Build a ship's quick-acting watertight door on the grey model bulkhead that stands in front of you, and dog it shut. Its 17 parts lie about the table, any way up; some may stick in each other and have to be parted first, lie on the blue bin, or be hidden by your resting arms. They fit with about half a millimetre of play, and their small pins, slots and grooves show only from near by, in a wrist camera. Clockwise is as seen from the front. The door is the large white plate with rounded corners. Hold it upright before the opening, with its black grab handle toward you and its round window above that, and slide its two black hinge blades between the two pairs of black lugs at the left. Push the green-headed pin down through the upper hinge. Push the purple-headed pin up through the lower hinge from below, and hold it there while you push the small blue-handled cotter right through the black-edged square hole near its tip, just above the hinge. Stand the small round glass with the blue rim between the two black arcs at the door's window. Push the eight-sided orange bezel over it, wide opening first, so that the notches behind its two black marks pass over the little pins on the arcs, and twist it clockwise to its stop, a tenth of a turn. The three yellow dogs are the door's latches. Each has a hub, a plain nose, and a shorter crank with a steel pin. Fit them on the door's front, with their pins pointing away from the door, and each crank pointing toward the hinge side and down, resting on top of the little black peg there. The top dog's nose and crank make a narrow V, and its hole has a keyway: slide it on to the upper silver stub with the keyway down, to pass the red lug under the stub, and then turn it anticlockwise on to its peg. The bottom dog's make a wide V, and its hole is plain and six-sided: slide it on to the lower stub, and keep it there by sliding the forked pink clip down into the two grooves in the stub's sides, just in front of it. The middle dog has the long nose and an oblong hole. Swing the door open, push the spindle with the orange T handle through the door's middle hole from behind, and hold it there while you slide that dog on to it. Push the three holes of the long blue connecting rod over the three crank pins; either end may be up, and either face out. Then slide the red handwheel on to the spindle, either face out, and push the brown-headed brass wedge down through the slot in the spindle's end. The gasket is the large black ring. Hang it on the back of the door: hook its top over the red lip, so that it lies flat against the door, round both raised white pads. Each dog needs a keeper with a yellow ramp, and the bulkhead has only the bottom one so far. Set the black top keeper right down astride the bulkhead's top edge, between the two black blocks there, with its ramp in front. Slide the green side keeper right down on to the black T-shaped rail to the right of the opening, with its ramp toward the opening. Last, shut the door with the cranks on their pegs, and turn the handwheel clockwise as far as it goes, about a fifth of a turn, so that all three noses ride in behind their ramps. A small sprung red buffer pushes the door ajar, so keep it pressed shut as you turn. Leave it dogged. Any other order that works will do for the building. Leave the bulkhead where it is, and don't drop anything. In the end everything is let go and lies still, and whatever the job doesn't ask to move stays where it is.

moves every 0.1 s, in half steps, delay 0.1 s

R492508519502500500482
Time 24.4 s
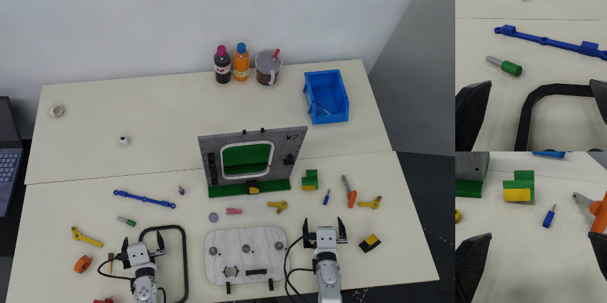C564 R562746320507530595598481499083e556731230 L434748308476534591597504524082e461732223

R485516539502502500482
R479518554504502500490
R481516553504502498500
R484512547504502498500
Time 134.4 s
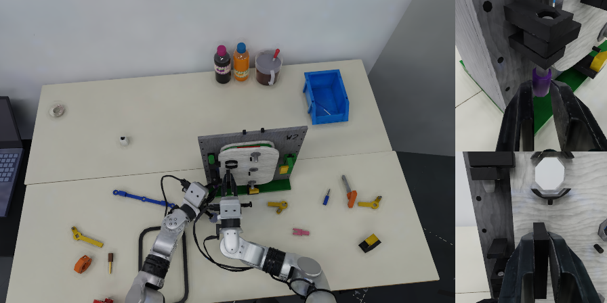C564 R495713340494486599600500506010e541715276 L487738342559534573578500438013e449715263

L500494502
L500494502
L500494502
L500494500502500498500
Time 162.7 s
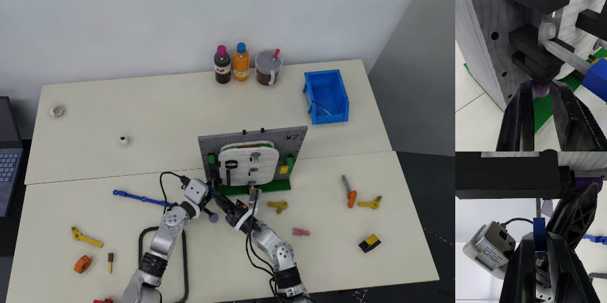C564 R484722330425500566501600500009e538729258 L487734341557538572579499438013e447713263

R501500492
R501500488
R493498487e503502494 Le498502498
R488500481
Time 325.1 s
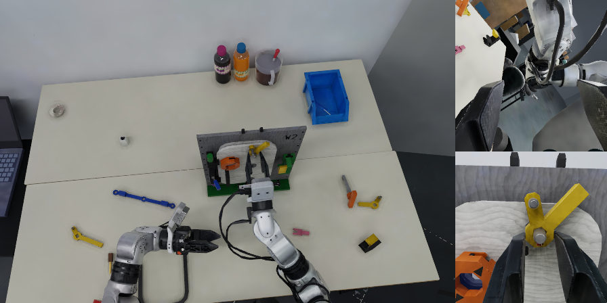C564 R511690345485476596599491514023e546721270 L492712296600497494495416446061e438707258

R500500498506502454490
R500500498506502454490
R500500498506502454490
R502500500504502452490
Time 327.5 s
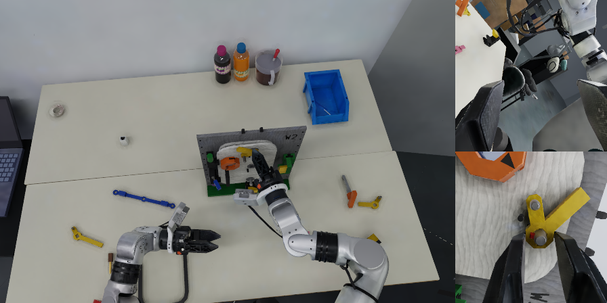C564 R512689345465508593476403499023e566683282 L492712296600497494495416446061e438707258

R508500505505504470490
R508496505505504486490
R508496505
R507496507
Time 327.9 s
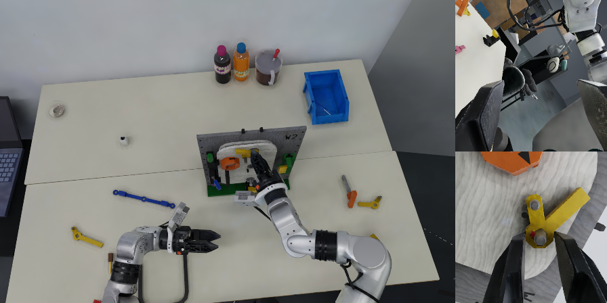C564 R512689345466511594460408496023e566678282 L492712296600497494495416446061e438707258

R507496507
R507496507
R504496502
R504498502
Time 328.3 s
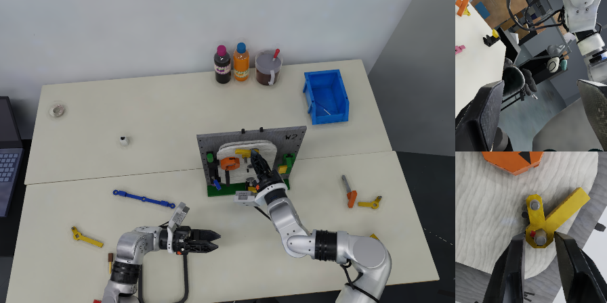C564 R512689345466511594459409496023e566678282 L492712296600497494495416446061e438707258

R504498502
R502498502
hold
hold
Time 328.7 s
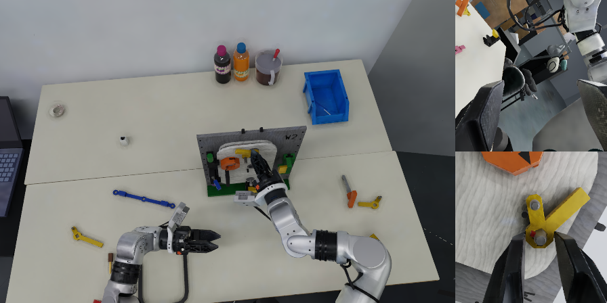C564 R512689345467511594460408496023e566678282 L492712296600497494495416446061e438707258

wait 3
R502498500500500500517
R500500500500500500517
R500500500500500500512
hold
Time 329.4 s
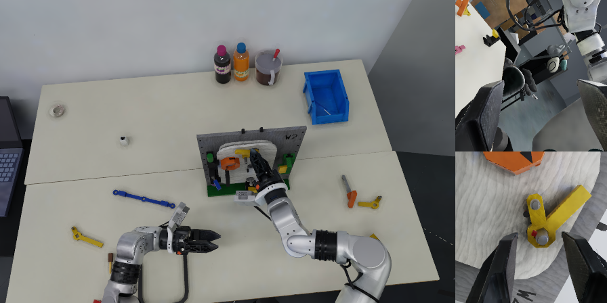C564 R513689345467511594460408497037e566678282 L492712296600497494495416446061e438707258

R503496486
R506496474
R507494468
R500496478
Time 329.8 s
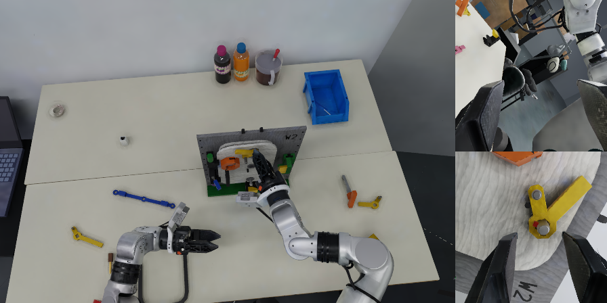C564 R514689344468511594460408497038e567678282 L492712296600497494495416446061e438707258

R502496482
R502496482
R504494480
R504494480
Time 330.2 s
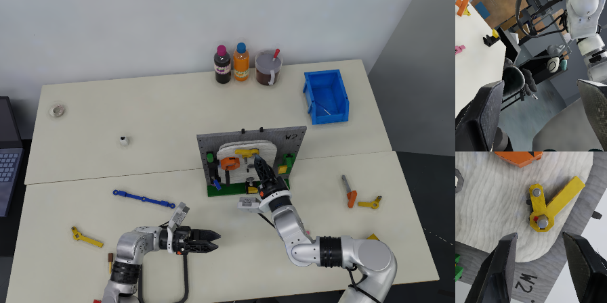C564 R515688340468511594460408498038e568678281 L492712296600497494495416446061e438707258

R504494482
R502496482
R499498488
R499498494
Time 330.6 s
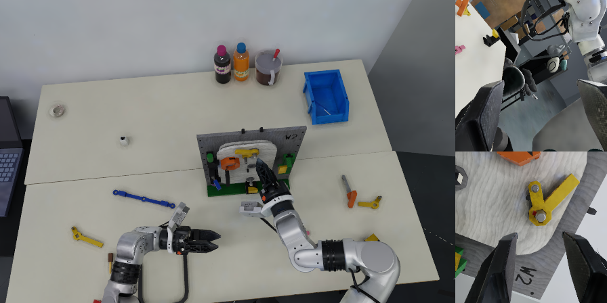C564 R516688338468511594460408497038e569677280 L492712296600497494495416446061e438707258

hold
hold
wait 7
R526516500489502493510
R552532501477506484510
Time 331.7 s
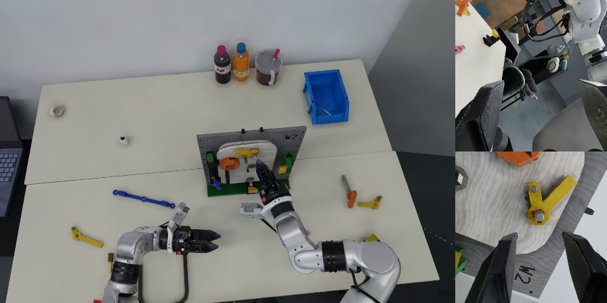C564 R516688337468511594459409497040e570677279 L492712296600497494495416446061e438707258

R546534500477506486505
R539540495473504486500
R547550492469506485500
R543542494475506488500
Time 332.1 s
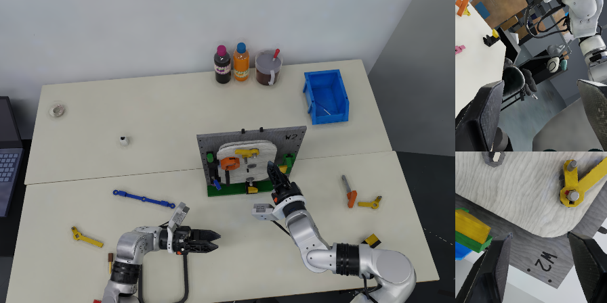C564 R525693337473526593452413510047e575674275 L492712296600497494495416446061e438707258

R545546492471506487500
R551552490467506485500
R547542494473508488500
R547546490471508489500
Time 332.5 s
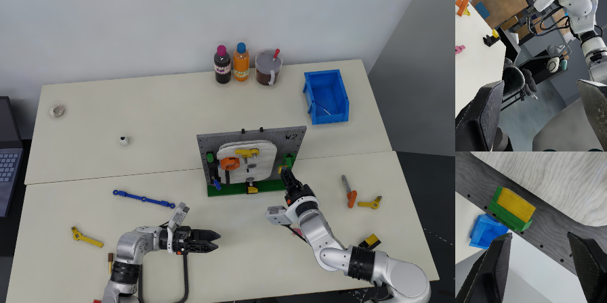C564 R534700335480542588445420525047e579672269 L492712296600497494495416446061e438707258

R555550487467508489500
R549542488473508492500
R548542484471508491500
R554548481465508491500
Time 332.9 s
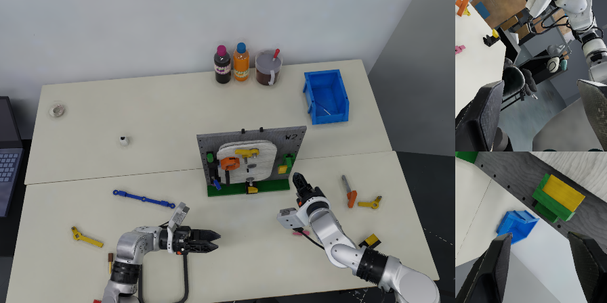C564 R542706333486556581441429539047e582671265 L492712296600497494495416446061e438707258

R550540484470508493500
R548542480468508495500
R556546475464510495500
R548538478470508495500
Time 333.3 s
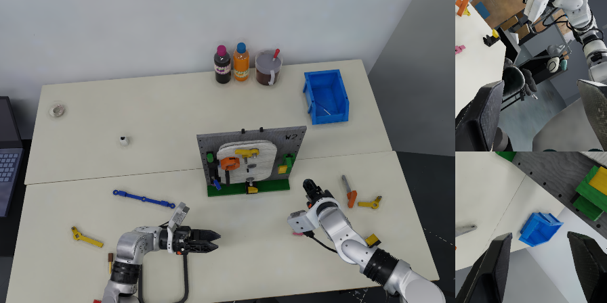C564 R551712330493570571440440553047e583670262 L492712296600497494495416446061e438707258

R550538474468508497500
R557542467464508497500
R551536472470508497500
R549536468468506499500
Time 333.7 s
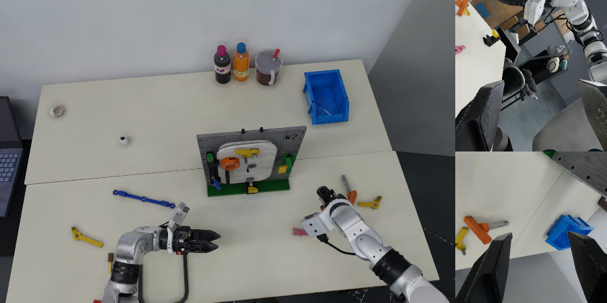C564 R561717326499581559440452564047e585670259 L492712296600497494495416446061e438707258

R555540463462508501500
R551532466468508501500
R549530464468508503500
R556532457465506505500
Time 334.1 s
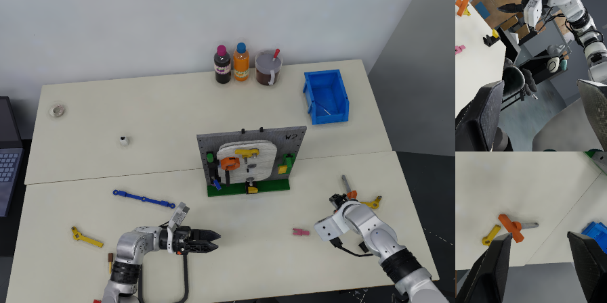C564 R569722321502590544441466573047e585670258 L492712296600497494495416446061e438707258

R552528462469506505500
R554526461469506505500
R558526457467506505500
R552524462469504505500
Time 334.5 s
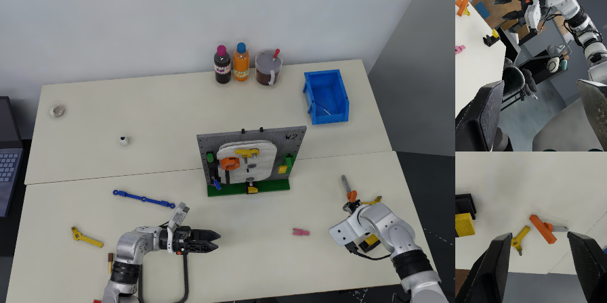C564 R579726315503596527443479580047e586671258 L492712296600497494495416446061e438707258

R545524464473502506500
R541522465477502506500
R541520465480504504500
R528516476484502505500
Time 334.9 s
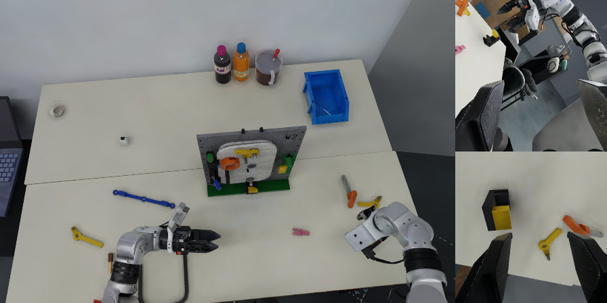C564 R589730308502599512444491583047e585673259 L492712296600497494495416446061e438707258

R522516480488502505500
R520514482490504505500
R518514481490504503500
R513512485492502503500
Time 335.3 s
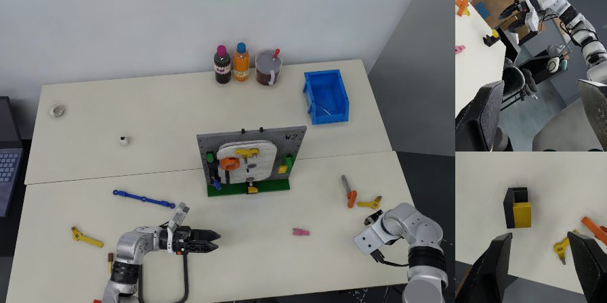C564 R592731306502600506444496583047e585674261 L492712296600497494495416446061e438707258

R511512485492502503500
R513512485492504503500
R513512487494504503500
R511510489494504503500
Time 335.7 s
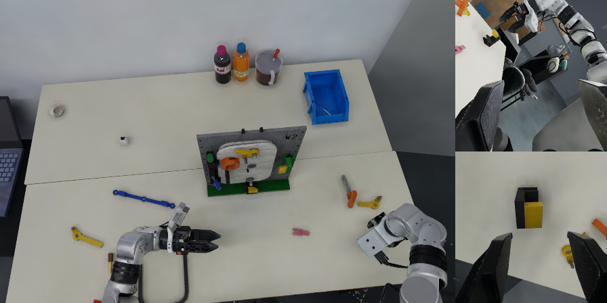C564 R594733304502600502444499583047e585675262 L492712296600497494495416446061e438707258

R507508491496504504500
R501506494
R501504494
R501504494
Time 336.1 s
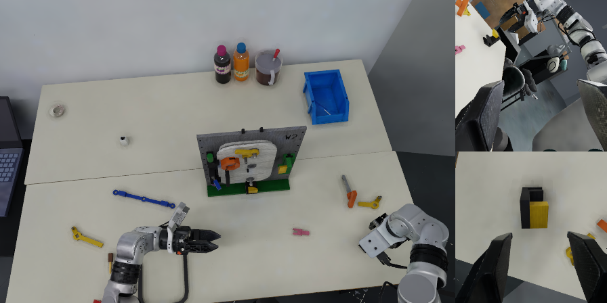C564 R595733303501600501444500583047e584676263 L492712296600497494495416446061e438707258

R501504494
R502504496
hold
hold
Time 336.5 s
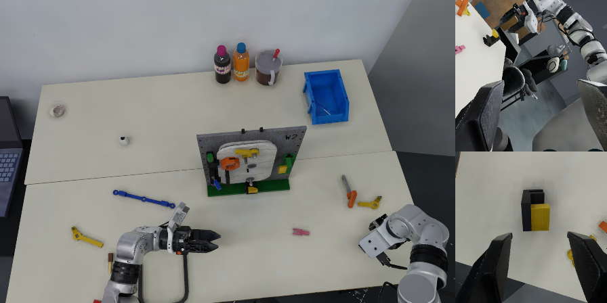C564 R595734303500600500445500583047e584676263 L492712296600497494495416446061e438707258

hold
hold
R500522500
R500538500500498500500
R502536500
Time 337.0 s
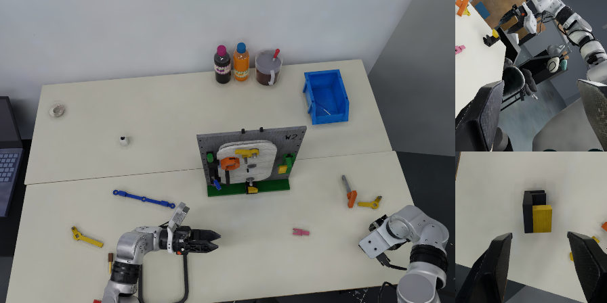C564 R595736302499600499445500584047e584677263 L492712296600497494495416446061e438707258

R504530500500498496500
R504526502
R504526500
R502520500
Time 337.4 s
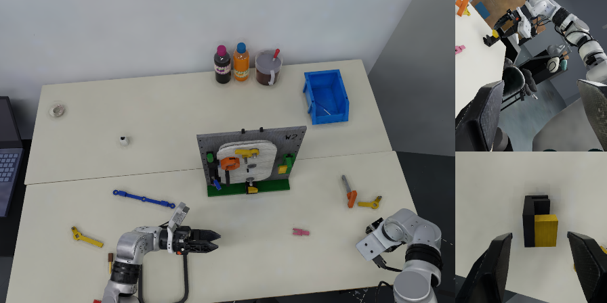C564 R595742302500600499444501583047e584679265 L492712296600497494495416446061e438707258

R504516500500498498500
R504514500
R504516500
R504516498
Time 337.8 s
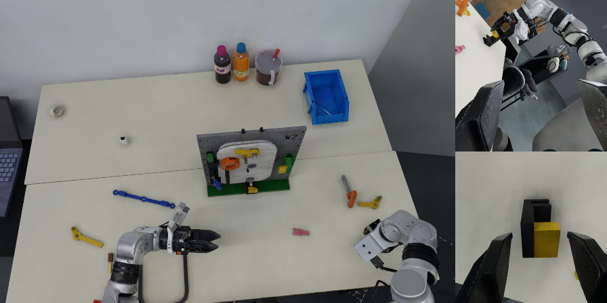C564 R595745302500600499443501582047e583680265 L492712296600497494495416446061e438707258

R504512500
R504506500
R506502501
R504500498
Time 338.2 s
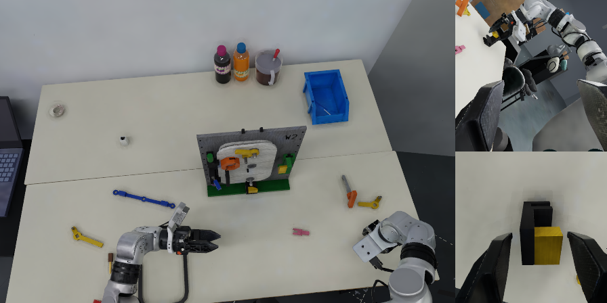C564 R595746302500600499443501582047e583681266 L492712296600497494495416446061e438707258

R504500498
hold
hold
R502500500502500500471
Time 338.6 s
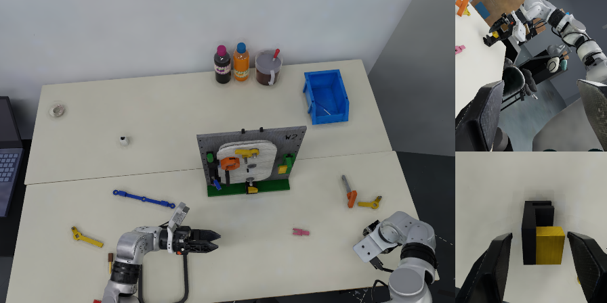C564 R595747302501600499443501582047e583682266 L492712296600497494495416446061e438707258

R502500500502500500471
R500500500500500500483
R500500500500500500489
R500500500500500500489
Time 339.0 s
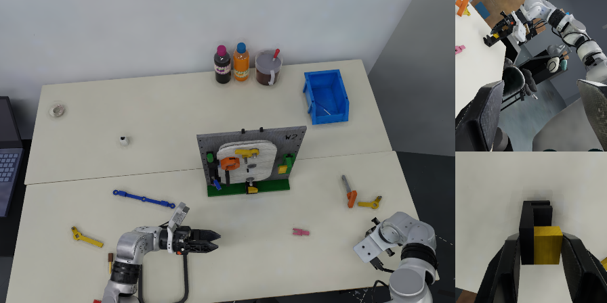C564 R596747302501600500443501582030e583681266 L492712296600497494495416446061e437707257

R500500500500500500489
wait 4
R500480500 L478508500503488510500
R500460500 L458514500504474520500
R483450507505498508490 L448506499510466525500
R467454511509496515490 L452494498514466525500
R440462517516492525490 L456488498518468524500
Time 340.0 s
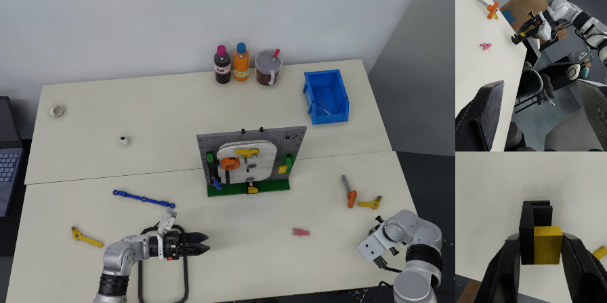C564 R595741302500600500443499582030e584679264 L484715296599511510514418445061e433706250

R422466521519490534490 L456488498518470524500
R434478518516492527490 L472486502515480515500
R430476520517492530490 L470486503515480513500
R424472519517492532490 L464492503515476517500
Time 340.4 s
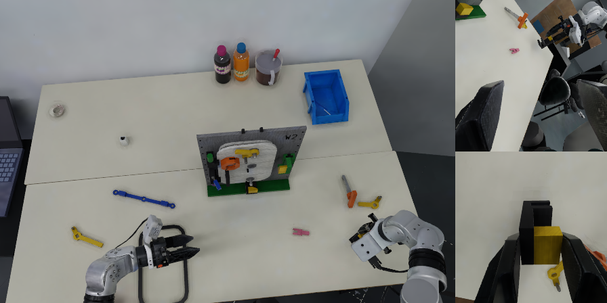C564 R586736304485599508441485579030e585676261 L477715295594523527534425443061e429704241

R432474518515492529490 L466496499513478515500
R426474516515492529490 L468488501515478515500
R421470513515492533490 L464488503515474517500
R425472509513492529490 L468490501513478517500
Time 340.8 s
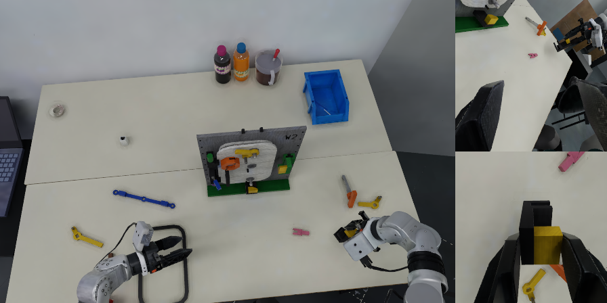C564 R575733306469594515442469575030e586675259 L471715295586530541550433444061e427702234

R423470509513490531490 L468488503515478517500
R419468509513490533490 L462492503514476519500
R423468507511490531490 L464492501513476517500
R421466505511490533490 L464490503515476517500
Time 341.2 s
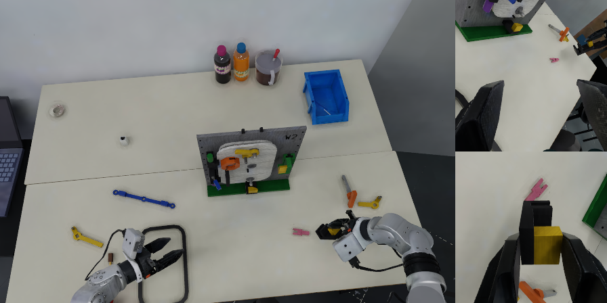C564 R561729307451585518445453569030e586675258 L464715295574537556566444449061e427702227

R417464503511490535490 L462492503512474519500
R422466501511492531490 L462496501511476517500
R418462499509490533490 L462494501512476519500
R416460497509490535490 L458498498512474519500
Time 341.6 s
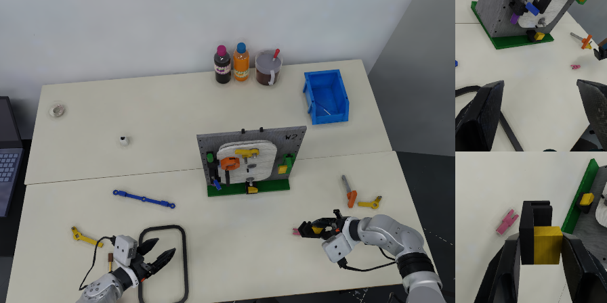C564 R551725307438576520451443565030e586675258 L459713295564539567576453455061e428702222

R422462497507490533490 L458500500510474521500
R420460493507490533490 L456500500510474521500
R416458493505490537490 L454502500510472523500
R422460491505490535490 L458504498508474521500
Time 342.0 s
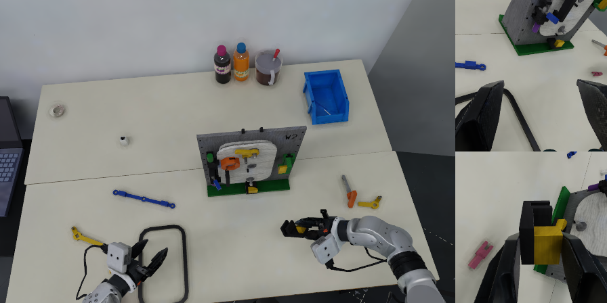C564 R537720306424562519460432561030e586676259 L452713295547540579587466465061e430705217

R423456489503490534490 L456502498510474521500
R421452487505490537490 L452502498510472523500
R429454486503490534490 L456504496508474521500
R429452484501490536490 L454502496508474523500
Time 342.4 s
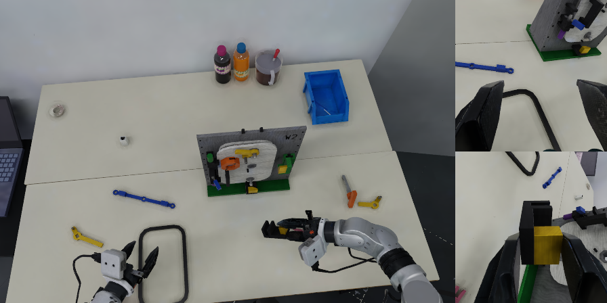C564 R526715304414548516468425558030e585677261 L446713294533539586594477475061e433707214

R427448482500490540490 L450504496510470523500
R435452482501492534490 L456504496508474521500
R437448482499492536490 L454504496508472521500
R433442480498492540490 L448504495508468525500
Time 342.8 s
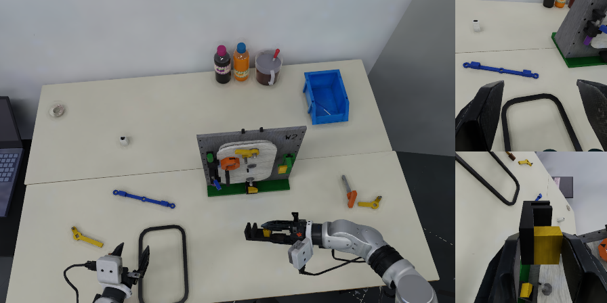C564 R515709301405530511482420558030e584680264 L440712294515535592599489488061e436710211

R445450481497492534490 L456504494506474521500
R449444481497494536490 L474506496501486512500
R445436481494494542490 L488508495497494506500
R440428477492492549490 L492512495
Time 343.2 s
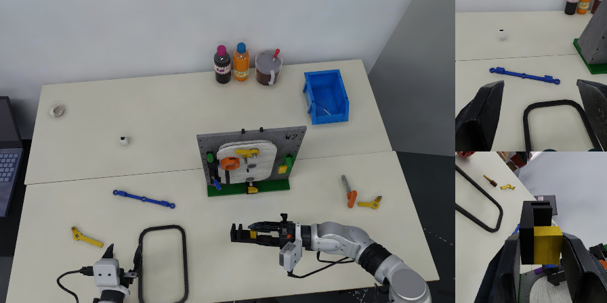C564 R506703299401513508494420559030e583682267 L435711294503532595600497498061e437712210

R446424479491494551490 L492510495
R453420482491496551490 L492510495
R461422485490498547490 L492510495
R477440490493498534490 L494508495
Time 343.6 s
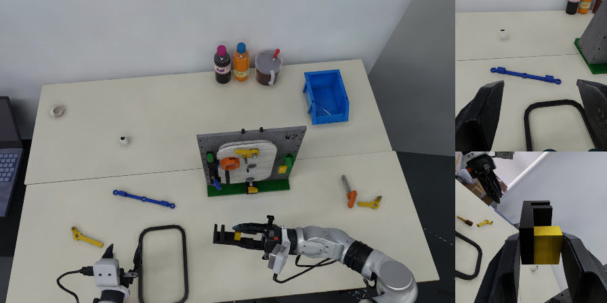C564 R496692296402483506516425564030e579687271 L435712294502533594600498499061e437712209

R483446492493498532490 L496506498e499490490
R486446495493498532490 Le499488490
R487446493493498532490
R493456493496498524490
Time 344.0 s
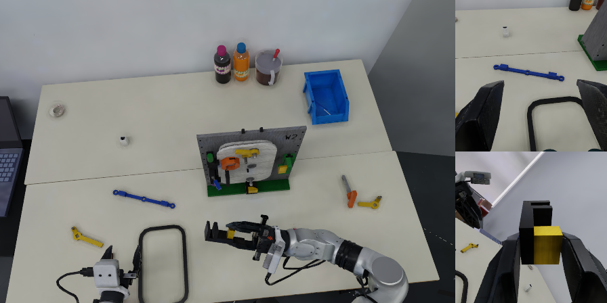C564 R494686296405471507526431567030e577690273 L434713294501534594600499500061e437711208

R495462493496498522490
R495464493494498520490
R495462493494498520490
R496464496494498520490
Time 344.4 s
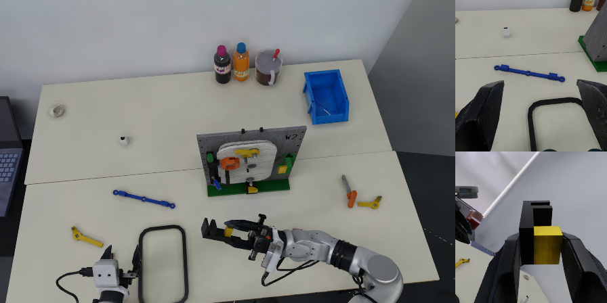C564 R492682296408462509533436569030e575692275 L434713294500533594600499500061e437710208

R496464496496498520490
R498464496496500520490
R498468496497500516490
R499476494499498512490
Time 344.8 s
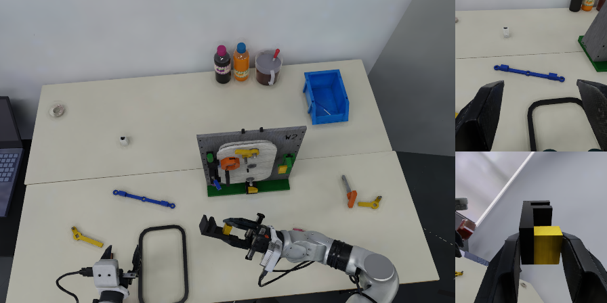C564 R492679296411455511539441571030e574693275 L434713294500533594600499500061e437710208

R499480492501496508490 Le499492494
R501482492501496506490 Le499492494
R501484492501498506490
R501484492501498506490
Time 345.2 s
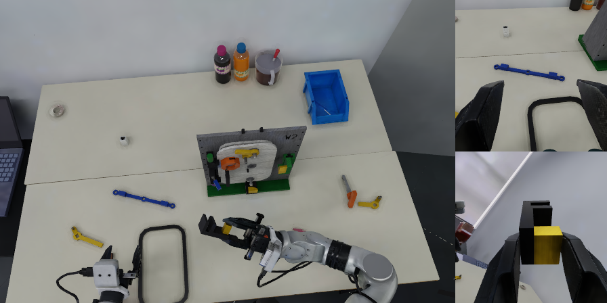C564 R492678296412453511540442571030e574694276 L434713294501534594600499500061e437709207

R501486492
R500492496
R500496496
hold
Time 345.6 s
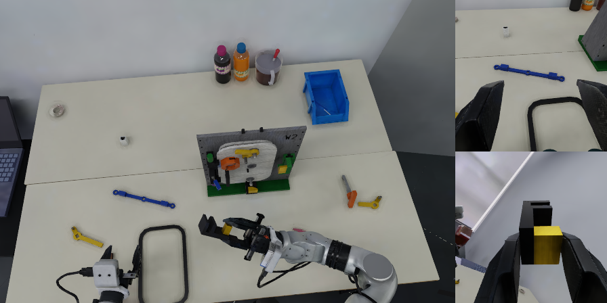C564 R492676295413452511541443571030e574694276 L434713294500534594600499500061e437709207

hold
R500480504493500513490
R501462510485502529490
R506450519479504538490
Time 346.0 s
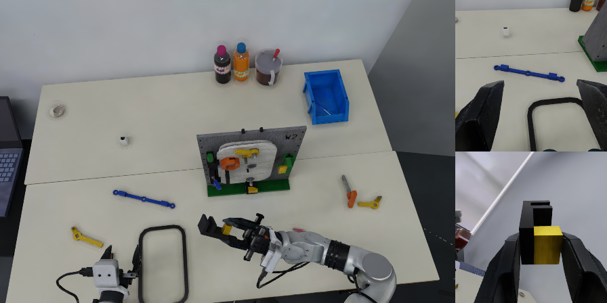C564 R492674295416447511543446573030e573695276 L434712294500533594600499500061e437709207

R510450521478506540490
R516452525477508538490
R517456530477508538490
R521462532475508536490
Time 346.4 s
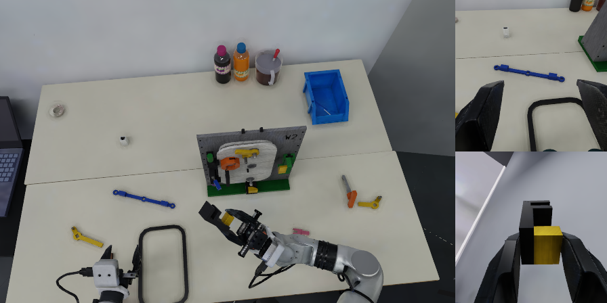C564 R493665299431431522556469577030e568699278 L434713294500533594600499500061e437709207

R523466534475508536490
R527470539475508534490
R527472539475508534490
R528478543473508534490
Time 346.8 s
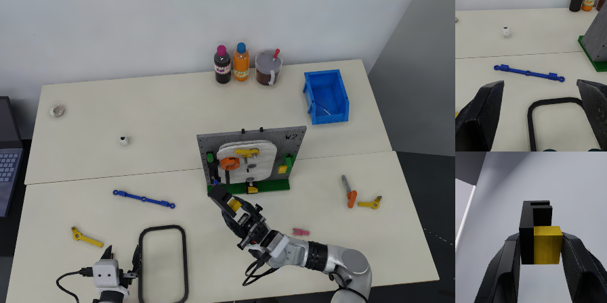C564 R497659304449421536563495577030e563703279 L434713294500533594600499500061e437709207

R530482545471508534490 Le497488494
R532488547469506533490 Le497488494
R532492549469506531490
R532498549469506531490
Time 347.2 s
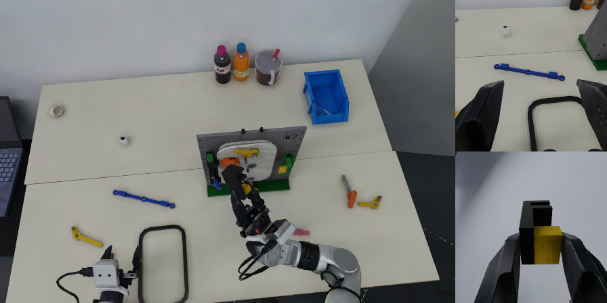C564 R503655313471421554564526572030e558706280 L434713294500534594600499500061e436708207

R532500549469506531490
R530506547467504529490
R528508547467504529490
R526512546467502529490
